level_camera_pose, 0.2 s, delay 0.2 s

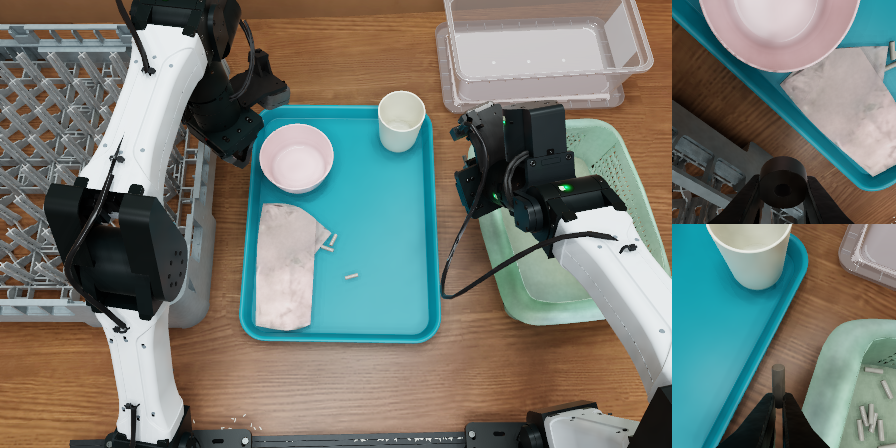R 179 723 360, -21 80 57, 91 -6 41, 4. L -148 710 380, 11 99 -13, 71 -16 -68, 21. Camera 868, -1 93 36, 100 1 0
R545681340479580557591494541004 L463677345511599487571484432021

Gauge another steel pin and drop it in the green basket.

R573678341503588548594482529000 L463677345511599487571484432000
